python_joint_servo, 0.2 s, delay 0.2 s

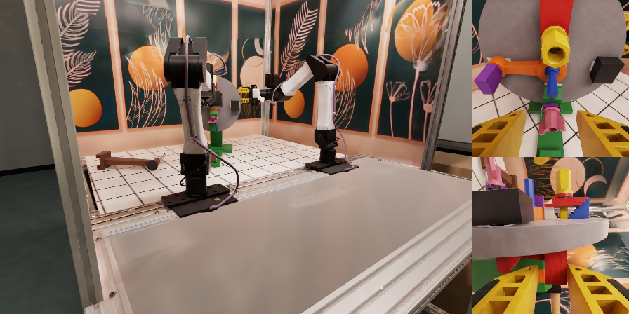R joints 6 94 58 36 -66 -89, 404 -119 286, 34 94 -1, 3 1 100, 26. L joints -35 69 45 9 -1 -2, 331 72 262, 79 -55 -26, -56 -83 2, 47. Camera -667 608 328, 80 -54 -26, -55 -83 0
right.servo_j([0.107, 1.645, 1.016, 0.623, -1.144, -1.551])
right.gripper.move(0.026)
left.servo_j([-0.619, 1.197, 0.782, 0.152, -0.013, -0.030])
left.gripper.move(0.047)

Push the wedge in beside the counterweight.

right.servo_j([0.069, 1.620, 0.999, 0.634, -1.184, -1.557])
left.gripper.move(0.048)
